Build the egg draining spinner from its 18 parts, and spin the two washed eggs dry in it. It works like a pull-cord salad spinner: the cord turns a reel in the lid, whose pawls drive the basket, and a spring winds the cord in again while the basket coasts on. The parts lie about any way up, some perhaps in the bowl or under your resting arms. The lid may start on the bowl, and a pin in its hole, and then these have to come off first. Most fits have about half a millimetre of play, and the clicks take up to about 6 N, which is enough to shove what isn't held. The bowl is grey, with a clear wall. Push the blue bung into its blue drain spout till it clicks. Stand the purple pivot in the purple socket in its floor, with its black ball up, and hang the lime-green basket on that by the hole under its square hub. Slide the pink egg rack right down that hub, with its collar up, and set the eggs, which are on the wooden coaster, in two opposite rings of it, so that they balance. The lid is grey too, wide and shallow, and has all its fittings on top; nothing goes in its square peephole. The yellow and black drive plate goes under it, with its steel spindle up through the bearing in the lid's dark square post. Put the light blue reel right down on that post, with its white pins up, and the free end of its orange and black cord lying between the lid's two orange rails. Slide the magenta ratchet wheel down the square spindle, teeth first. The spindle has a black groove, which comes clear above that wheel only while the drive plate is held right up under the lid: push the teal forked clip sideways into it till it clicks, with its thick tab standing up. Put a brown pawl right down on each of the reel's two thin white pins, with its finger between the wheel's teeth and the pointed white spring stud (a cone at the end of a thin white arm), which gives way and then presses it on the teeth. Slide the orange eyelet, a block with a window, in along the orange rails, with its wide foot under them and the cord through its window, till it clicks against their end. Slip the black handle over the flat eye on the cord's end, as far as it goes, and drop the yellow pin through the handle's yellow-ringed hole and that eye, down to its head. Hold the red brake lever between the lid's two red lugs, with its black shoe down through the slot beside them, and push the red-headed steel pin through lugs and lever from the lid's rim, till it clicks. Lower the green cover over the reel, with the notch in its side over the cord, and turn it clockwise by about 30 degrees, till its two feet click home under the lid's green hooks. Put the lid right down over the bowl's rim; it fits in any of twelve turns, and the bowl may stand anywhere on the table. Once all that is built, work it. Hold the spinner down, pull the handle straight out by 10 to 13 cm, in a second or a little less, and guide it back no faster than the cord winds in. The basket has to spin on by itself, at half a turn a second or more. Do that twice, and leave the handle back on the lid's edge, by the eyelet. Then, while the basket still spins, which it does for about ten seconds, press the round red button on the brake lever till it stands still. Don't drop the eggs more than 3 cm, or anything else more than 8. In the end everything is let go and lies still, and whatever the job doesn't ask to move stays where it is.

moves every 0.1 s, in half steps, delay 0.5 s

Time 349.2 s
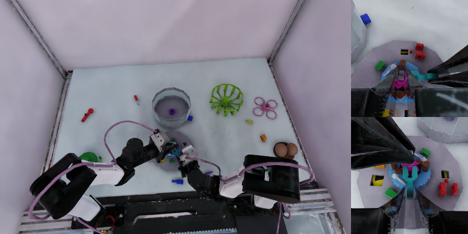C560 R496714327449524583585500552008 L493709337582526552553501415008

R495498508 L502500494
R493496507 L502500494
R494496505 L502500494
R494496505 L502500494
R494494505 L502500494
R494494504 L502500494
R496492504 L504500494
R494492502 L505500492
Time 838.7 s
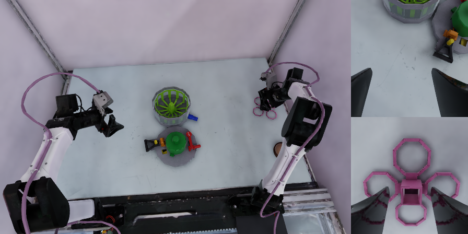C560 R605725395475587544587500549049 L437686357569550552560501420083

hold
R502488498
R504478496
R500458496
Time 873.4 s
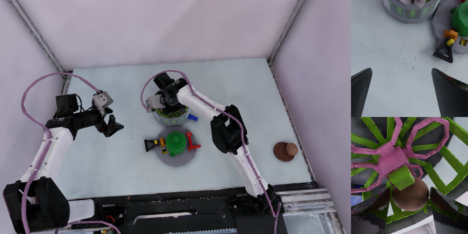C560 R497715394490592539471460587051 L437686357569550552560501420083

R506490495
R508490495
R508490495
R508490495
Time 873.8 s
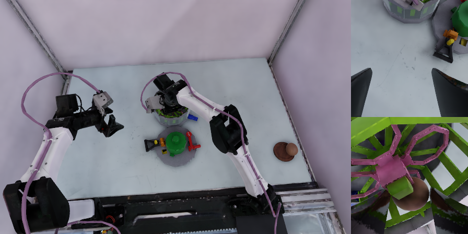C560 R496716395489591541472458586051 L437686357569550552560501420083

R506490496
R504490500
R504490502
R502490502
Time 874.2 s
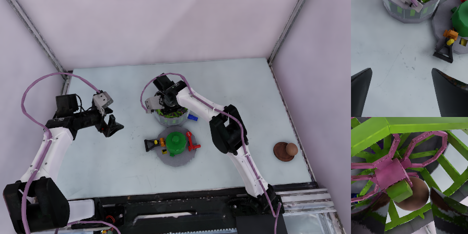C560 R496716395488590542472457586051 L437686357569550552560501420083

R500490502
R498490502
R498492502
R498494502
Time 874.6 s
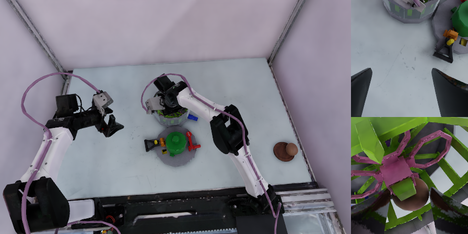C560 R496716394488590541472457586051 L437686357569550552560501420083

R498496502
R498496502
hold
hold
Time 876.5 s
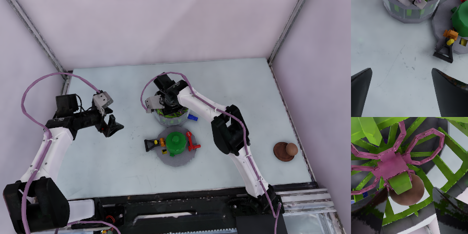C560 R496714394487590541472457586059 L437686357569550552560501420083

R500506500
R500506500
R500506500
R500506500
R500508500
R500508500
R500508500
R500506500
R500506500
R500506498
R500508498
R502508498
R502508498
R502508498
R500508498
R502508498
R502506498
R502504500
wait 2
R502494494
R503484490
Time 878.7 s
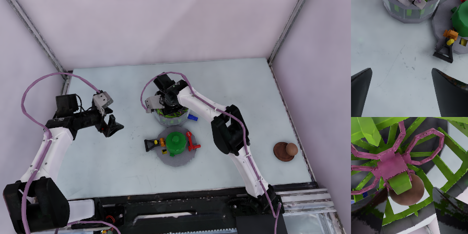C560 R496714394487590541472457586059 L437686357569550552560501420083

R505464482
R510446475
R515428469
R515408467
R525384466507508509500
R535372465509512513500
R558364459513524519500
R576360454514532523500
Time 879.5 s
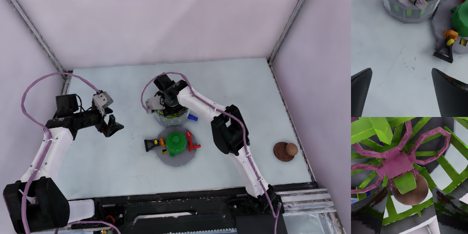C560 R497715393489591539471459587059 L437686357569550552560501420083

R588380453514538527500
R592394459518542530500
R570424476516534525500
R564446479518536528500
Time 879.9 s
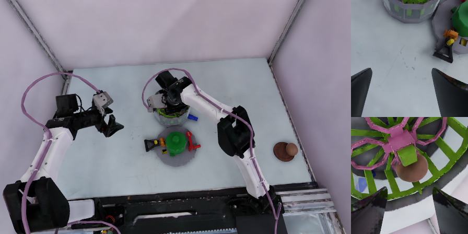C560 R500705389488591540474458587059 L437686357569550552560501420083

R562460481520538530500
R554468482518532526500
R562458483522536530500
R561448489527538532500
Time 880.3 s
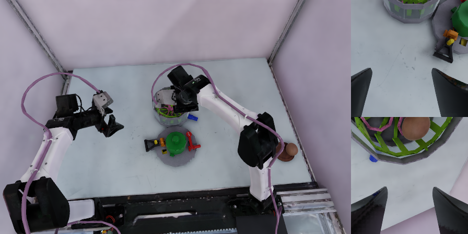C560 R512691381487589544490454588059 L437686357569550552560501420083

R553458488526534530500
R561458485526536530500
R563458487527538532500
R555466488524534528500
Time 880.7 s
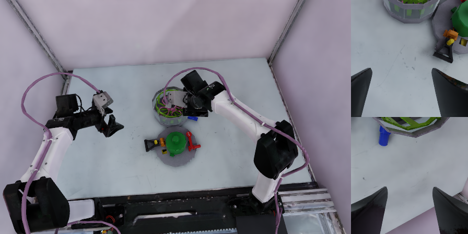C560 R522691375487587548506453588059 L437686357569550552560501420083

R563464485524536528500
R563462487526538530500
R555470486522534528500
R564468483522536528500
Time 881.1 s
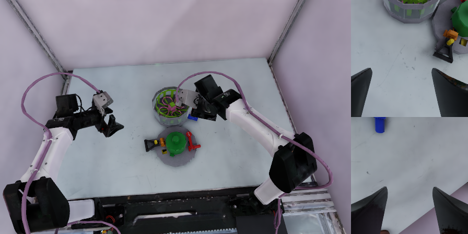C560 R531689370486583555523449583059 L437686357569550552560501420083

R564466483526536530500
R555474484522532526500
R564474481522534528500
R562470483524534530500
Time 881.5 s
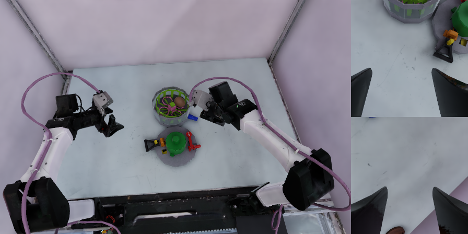C560 R542689366488578561541448575059 L437686357569550552560501420083

R553478486520530528500
R560476481522532528507
R558476481524530530507
R550482482520526526506
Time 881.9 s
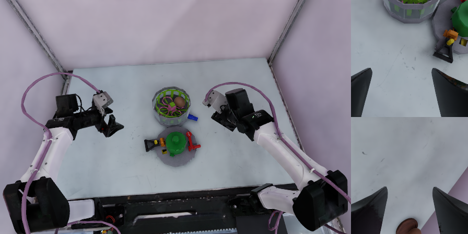C560 R553688361491574567557449564059 L437686357569550552560501420083

R558480479520528528507
R558478481522530528506
R548484482518524526500
R554484478520526526506
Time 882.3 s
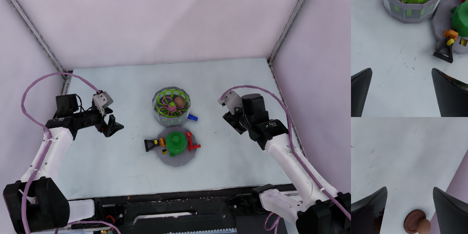C560 R563687357496569572571451551063 L437686357569550552560501420083

R556482478522526526505
R546488482518522524500
R554486478520524524500
R552484480520524526500
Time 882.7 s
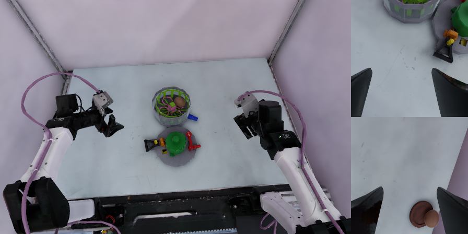C560 R574686352501565576583457536071 L437686357569550552560501420083

R544490481518518524500
R552490478518522524500
R550492478518522524500
R539494483516516521500
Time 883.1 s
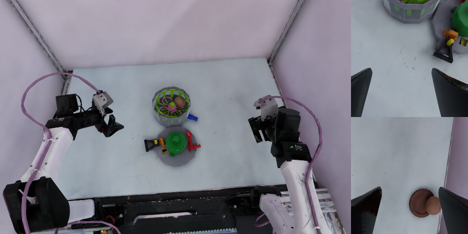C560 R585686347508561579591463519076 L437686357569550552560501420083

R546502480518522522500
R546512480520522524500
R550530478520520522500
R554538482521520518500
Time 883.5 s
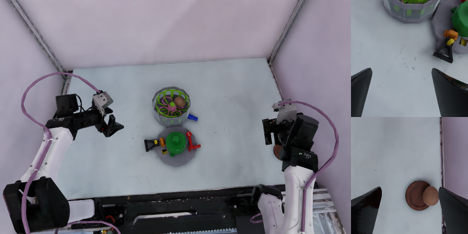C560 R595686342514558580596472503076 L437686357569550552560501420083

R545538492521510512500
R536540499521506508500
R534536503520504504500
R530530506518504499500
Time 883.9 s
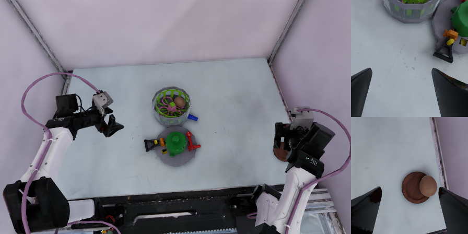C560 R605690335522557579598485484076 L437686357569550552560501420083

R525520508518502497500
R523510512518500495500
R521506510516500495500
R517502511514500495500
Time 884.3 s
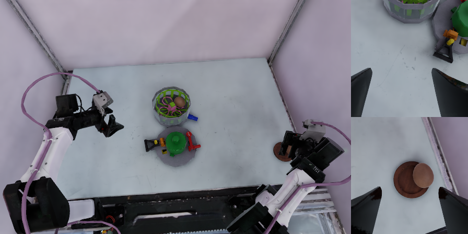C560 R611699331524557578596494474076 L437686357569550552560501420083

R515498511512500495500
R513498509512500495500
R513500507512500495500
R512504505510502497500
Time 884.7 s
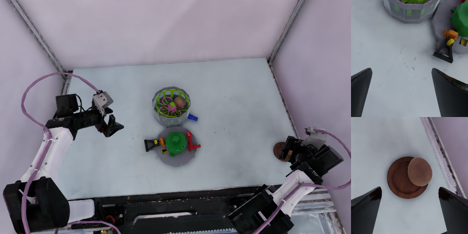C560 R614706330526556579595498470076 L437686357569550552560501420083

R509502507510500497500
R507496509510500497500
R507490509510498495500
R505488508510498495500
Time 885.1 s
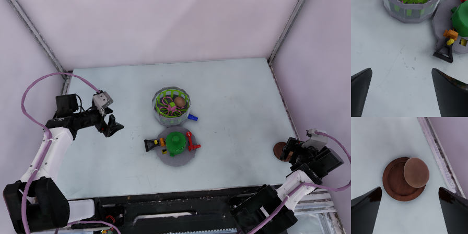C560 R616709330527554580595499469076 L437686357569550552560501420083

R503488508508498497500
R501490508508498497500
R501490508506498496500
R499492508506498496500
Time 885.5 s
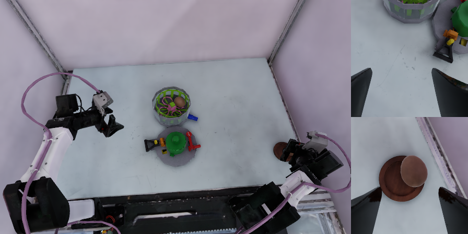C560 R617711329527554580595500468076 L437686357569550552560501420083

R500492506
R500494504
R500494502
R500496500
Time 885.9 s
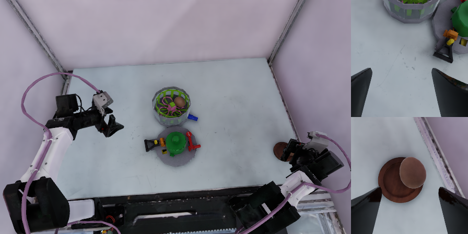C560 R618710330528553580595499468076 L437686357569550552560501420083

hold
hold
hold
hold
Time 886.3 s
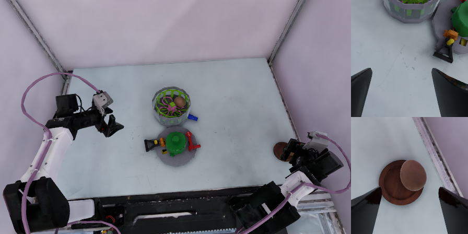C560 R618710330528551582595500468076 L437686357569550552560501420083

hold
R504514506
R505524516
R510534523
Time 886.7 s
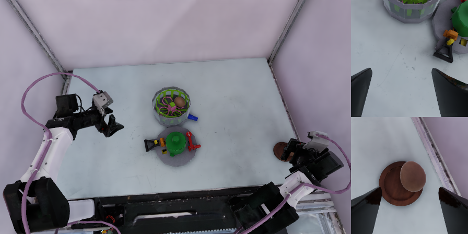C560 R618709331528550582595499468076 L437686357569550552560501420083

R514536525
R516520519
R520512520502502494500
R521508518503502492500
R517514517
R511514515
R511510513
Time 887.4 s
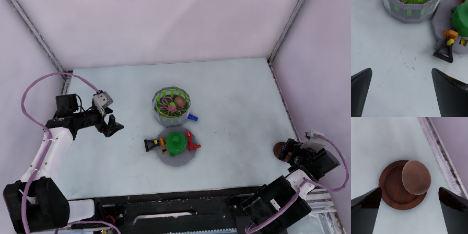C560 R617715333525552582595502469076 L437686357569550552560501420083

R513510513
R511514513
R509518513
R507512511
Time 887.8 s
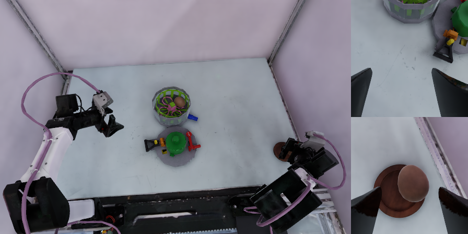C560 R619717335526551582595501469076 L437686357569550552560501420083

R509504509
R508500505
R506502504
R504504502
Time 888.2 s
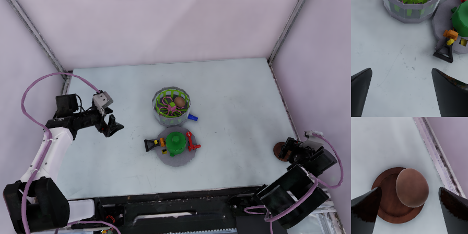C560 R620719336526550583595501469076 L437686357569550552560501420083

R504504502
R502504502
R502504500
hold
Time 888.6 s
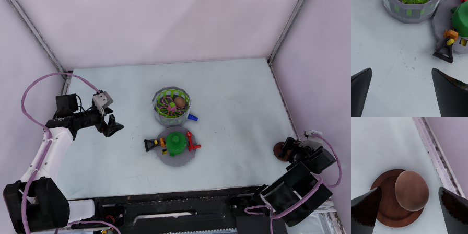C560 R621719337527549583595500469076 L437686357569550552560501420083

hold
R500500500500500500494
R500498500500500500494
R500498500500500500488
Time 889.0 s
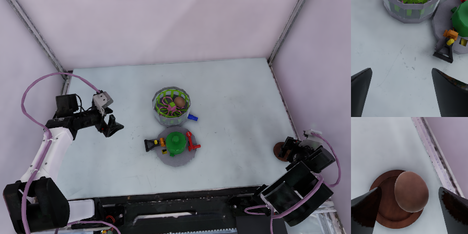C560 R621720337527550582595499469076 L437686357569550552560501420083

R500498500500500500488
R500498500500500500488
R500498500500500500488
R500498500500500500488
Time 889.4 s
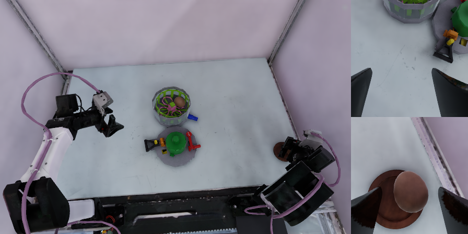C560 R621720337528550582595499468073 L437686357569550552560501420083

R500498500500500502488
R500498500500500500488
R500498500500500500488
R500498500500500500494
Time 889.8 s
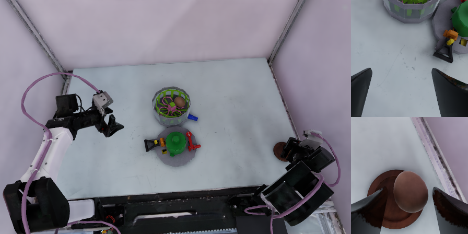C560 R621720337528550582595499468058 L437686357569550552560501420083

R502488500502500500494
R502478498502500500494
R494454502504500496504
R485430509508500495500
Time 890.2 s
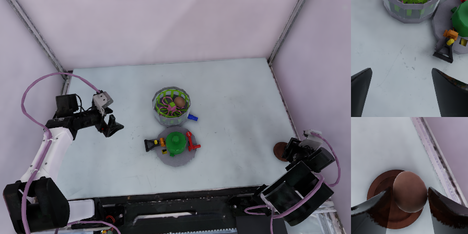C560 R621720337528550582595499468047 L437686357569550552560501420083

R468396520506500498500
R452378526500500504500
R429380528493502511500
R414398521484506519500
